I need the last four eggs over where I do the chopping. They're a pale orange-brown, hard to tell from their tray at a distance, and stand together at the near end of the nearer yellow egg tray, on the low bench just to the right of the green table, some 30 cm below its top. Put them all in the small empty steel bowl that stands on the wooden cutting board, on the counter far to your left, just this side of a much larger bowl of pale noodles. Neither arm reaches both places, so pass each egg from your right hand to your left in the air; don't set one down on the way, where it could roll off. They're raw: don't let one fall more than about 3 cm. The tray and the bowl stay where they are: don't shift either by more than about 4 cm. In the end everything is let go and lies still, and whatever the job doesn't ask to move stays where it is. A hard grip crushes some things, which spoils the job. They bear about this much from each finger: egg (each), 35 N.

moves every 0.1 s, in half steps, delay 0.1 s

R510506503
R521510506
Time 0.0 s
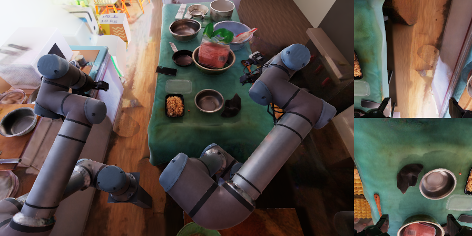C558 R586658392499587549400499499088 L401661387496588548400498496087

R551526516500496500500
R580540525498494498500
R620562540498488498500
R655582552496484496500
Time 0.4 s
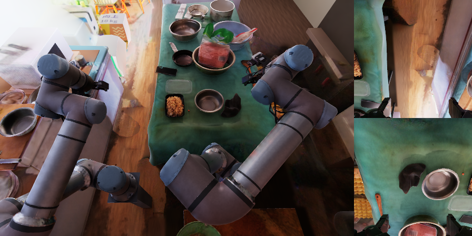C558 R591660394499587549400500498088 L401661387496588548400498496087

R680598561496480496500
R696608565496476496500
R702616567496474496468
R704622568497470494468
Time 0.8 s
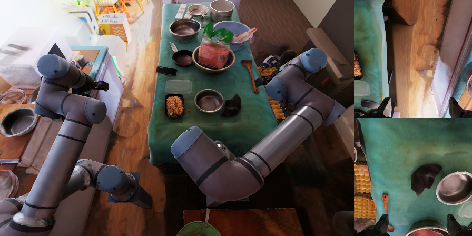C558 R611670401496588547400501490088 L401661387496588548400498496087

R702626567497468494468
R699630569495468493490
R697636569495466493476
R695640571495466491491
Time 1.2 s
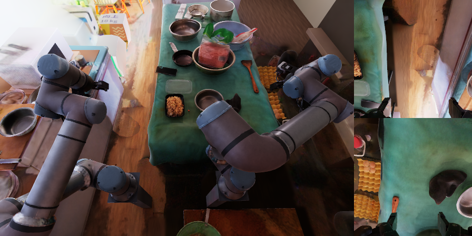C558 R637687410492589545403504476055 L401661387496588548400498496087

R691646570495464491500
R687650570495464491500
R683656569495462491500
R679660571495462491500
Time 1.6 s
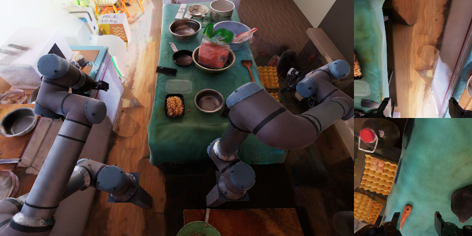C558 R657702418489590542407506463056 L401661387496588548400498496087

R671668570495462491500
R667674569495464491500
R657682570495464491500
R651688570495466493500
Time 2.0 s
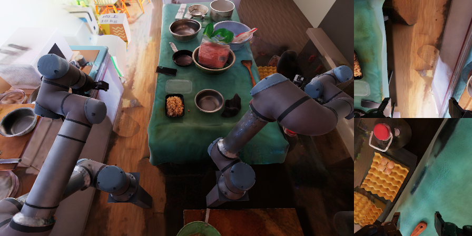C558 R678721426486591538414508449056 L401661387496588548400498496087

R641696568495468493500
R631702567495468493500
R617712566495470493500
R605718566495472493500
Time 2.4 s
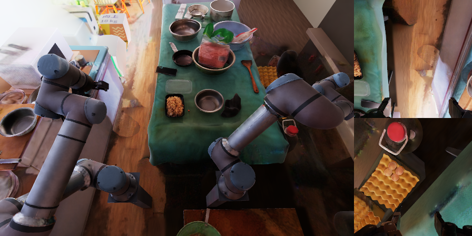C558 R697747435484593533423509436056 L401661387496588548400498496087

R591724565497476494500
R578730561496478496500
R562736557498484496500
R548740556498488498500
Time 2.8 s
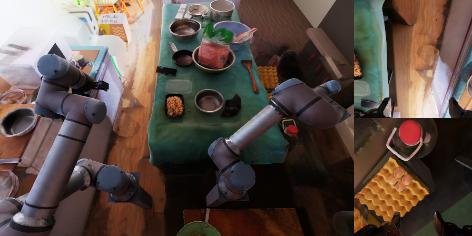C558 R708773443483594530430510429056 L401661387496588548400498496087

R533726548498494498500
R519712542
R508680533
R501654526
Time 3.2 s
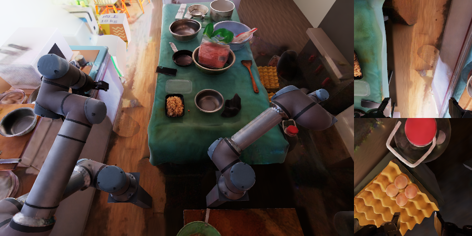C558 R712800449483594529432510427056 L401661387496588548400498496087

R498616520
R496588514
R497556510
R497534506
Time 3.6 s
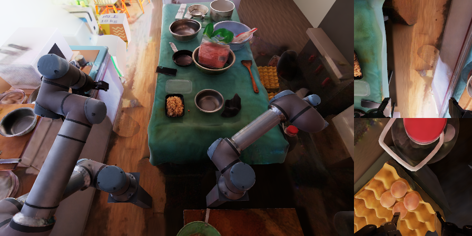C558 R712813451483594529432510427056 L401661387496588548400498496087

R498520504
R498512502
R498508500
R500504500
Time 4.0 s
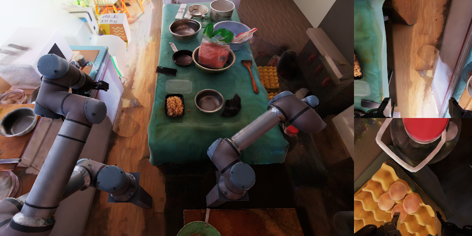C558 R712815451483594529432510427056 L401661387496588548400498496087

hold
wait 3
R499508506
R499516510
R496538522
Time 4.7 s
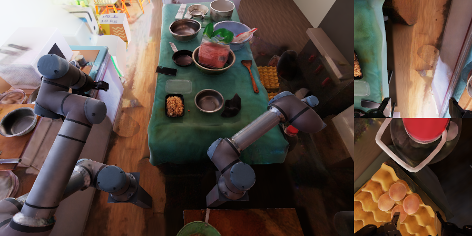C558 R712816451483594529432510427056 L401661387496588548400498496087

R494556532
R492572537
R491582541
R490584539
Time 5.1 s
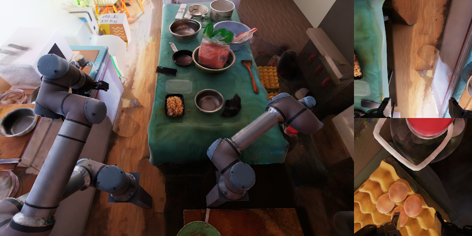C558 R711823455483594529432510427056 L401661387496588548400498496087

R488584537
R488574531
R489564525
R490550517
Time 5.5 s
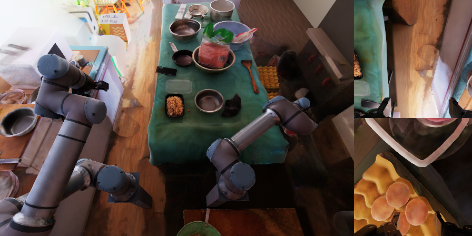C558 R710831459483594529432510427056 L401661387496588548400498496087

R493536511
R495524507
R498514504
R500506502500500500469
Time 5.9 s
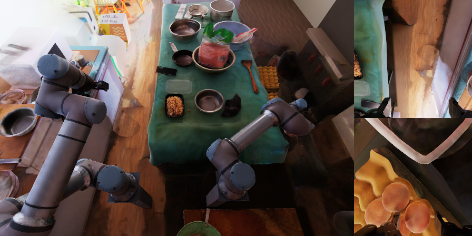C558 R709837461483594529432510427056 L401661387496588548400498496087

R500502502500500500469
R500500500500500500469
hold
R498500500500500500477
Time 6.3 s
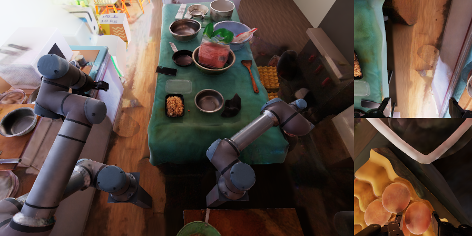C558 R709837461483594529432510427045 L401661387496588548400498496087

R500500500500500500483
R500500500500500500483
R500488498500500500483 L504502500
R500476498 L510502503500502500500
R503442494 L523508507502506498500
R505408491 L535512512502508498500
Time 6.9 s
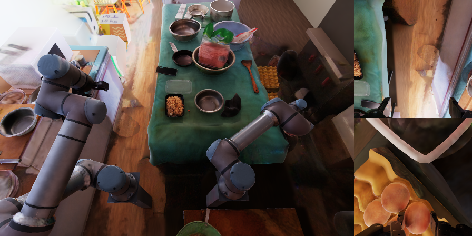C558 R708836460482594529432510427042 L401661387497588548400498497087

R510356487 L554518518504514496500
R512316481 L570522522505518494500
R509286475500502504490 L582526525507522493500
R503268470499504506490 L590528526507526493500
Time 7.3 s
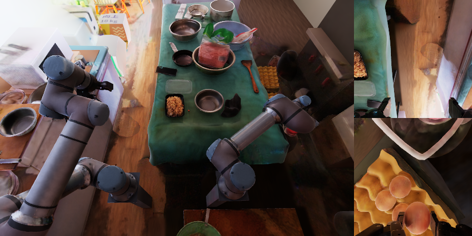C558 R709823459482594529432509427042 L407663389500587549400499501087

R496260467497508512490 L593530529509530491500
R488256464494510513490 L595530529509532491500
R476256461492514517490 L597532529509536491472
R467256458492516519490 L597532529509538489472
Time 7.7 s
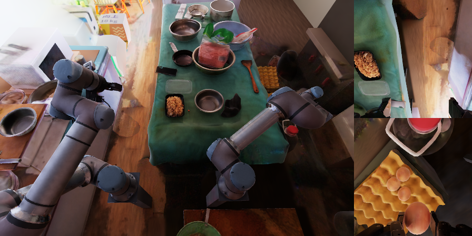C558 R708795456479594528430506429042 L418666392509585551401502513087

R451260456492518521490 L597532529511540489472
R435264452489518523490 L597532529511540489490
R415272452489520525490 L597532529511542489482
R397280450489520527490 L597530529511542489500
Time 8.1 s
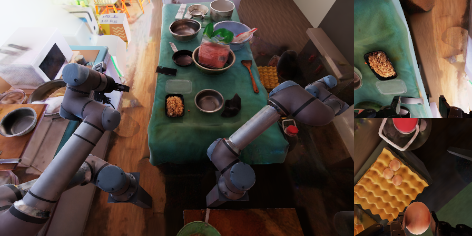C558 R703767451473593526425496433042 L429670396521582553404506529060

R373294449489522527490 L597530529512544487500
R355308447487522529490 L597530529512546487500
R335326449487522529490 L598530527514546487500
R318340451486522531490 L596532527514546487500
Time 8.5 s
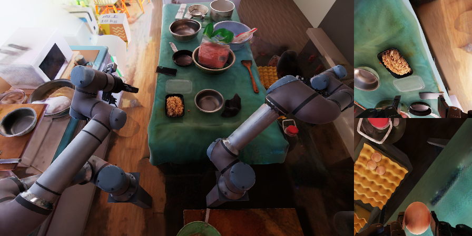C558 R687740444463590523421482442042 L442674400536578551413509548059

R304358453486524531490 L596532527514548487500
R294372454486524531490 L596532527514548487500
R285388457486524533490 L596532527514548485500
R279400459486524533490 L596530527514548485500
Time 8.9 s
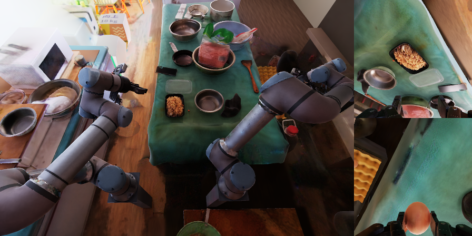C558 R663724439454586522419469451042 L454678403550573547425510565059

R273414462486526533490 L596530527514548485500
R271422462484526532490 L596530527514548487500
R267432463484526532490 L596530527514546487500
R264440465484524532490 L595530529514546487500
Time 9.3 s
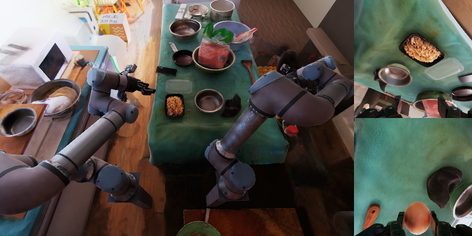C558 R640715435446581522419456461042 L464681406561568540438510577059

R262448467486524533490 L595528529514546487500
R262452467486524533490 L595530529512546487500
R260458469486524531490 L595530529512544487500
R260462469486524531490 L596530527512544487500
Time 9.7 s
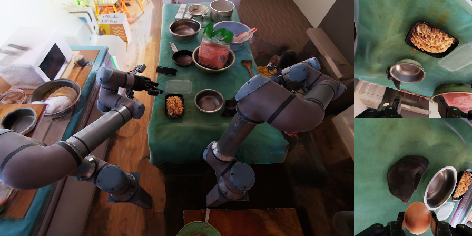C558 R608708431436573524423442473042 L477685410573562529456509589059

R260466469487522529490 L596530527512542487500
R260468471487522529490 L596530527512540487500
R260472471489520527490 L596530527511538489500
R260474471489520527490 L596530527511536489500
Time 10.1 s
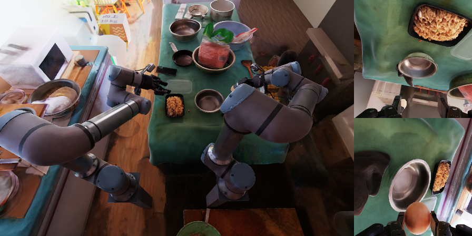C558 R579705427430567526429432484042 L488689413580557519473506596059

R260476471489518525490 L596530527511534489500
R260478471491518525490 L596530527509534491500
R270480472492516521490 L592528527509530491500
R278482473492514519490 L590528526507528493500
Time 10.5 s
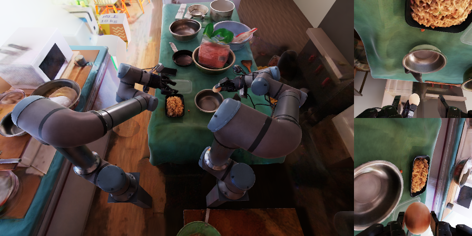C558 R550703424426561529435424493042 L499692416584553510487503599059

R305486476494512515490 L578524523507522493500
R331488479494508513490 L568522520505518494500
R371490483497506510490 L553516516504512496500
R405490487499504508490 L539512510502510498500
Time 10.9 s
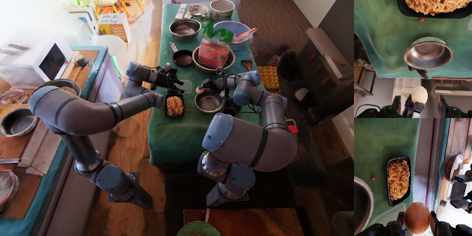C558 R528701422423557530440420498042 L508695419586551503495501600059

R439492491 L525508507502506498500
R464494494 L516504504
R480494496 L508502503
R490494497 L506500501
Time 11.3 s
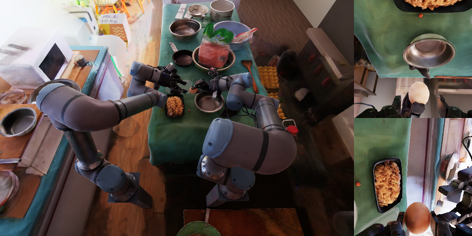C558 R521701421423555531442419499042 L511696420586550502498500600059

R494496497
R498496500
R498496500
hold
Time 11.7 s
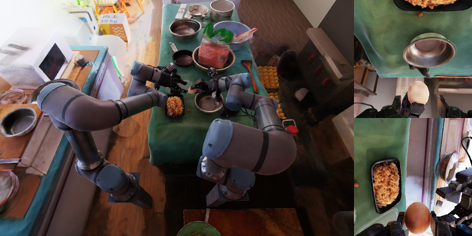C558 R520701421423555531442419499042 L512696420587550502498500600059

hold
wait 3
L506504501
L514508502
L532518502
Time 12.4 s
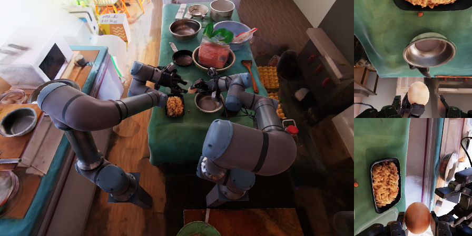C558 R520700421423555531442419499042 L512696420587550502498500600059

L548526501
L554528502
L554528500
L544524501
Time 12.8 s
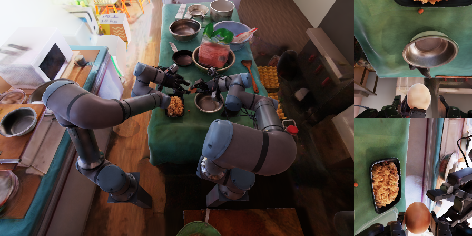C558 R520700421423555531442419499042 L517699420587550502498500600059

L534520500
L522512501
L514508502
L506504501500500500466
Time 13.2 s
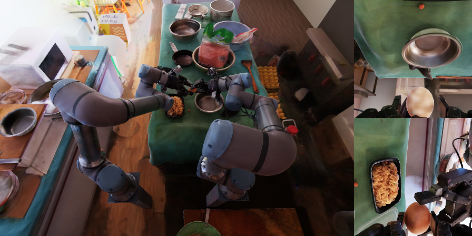C558 R520700421423555531442419499042 L521701420587550502498500600059

L502502500500500500466
L500500500500500500466
hold
L500500500500500500475
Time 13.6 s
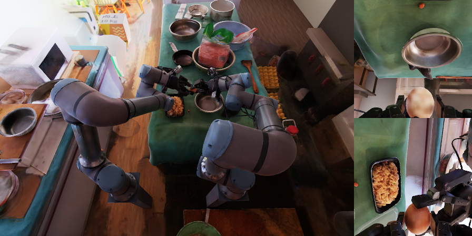C558 R520700421423555531442419499042 L521701420587550502498500600042

L500500500500500500483
L500500500500500500483
R500500500500500500514 L500500500500500500483
R502500500500500500514
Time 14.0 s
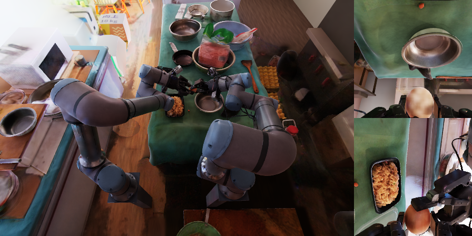C558 R520700421423555531442419499042 L521701420587550502498500600042

R510494497500500500514 L488500499
R519488494500500500514 L478498499
R548474487500500500514 L448498498
R575460480 L418494497
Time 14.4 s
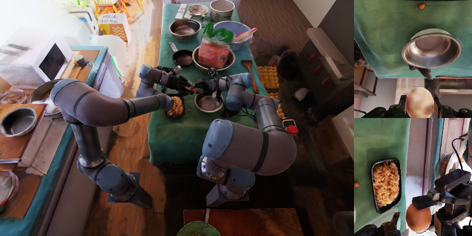C558 R521700420422555531442419499056 L521702420587550501498500600042

R621450480496506498500 L376492492498496504490
R659446482492510497500 L340490488497494508490
R690452492489516495500 L315490483495492511490
R712460498485520492500 L297490479494490515490
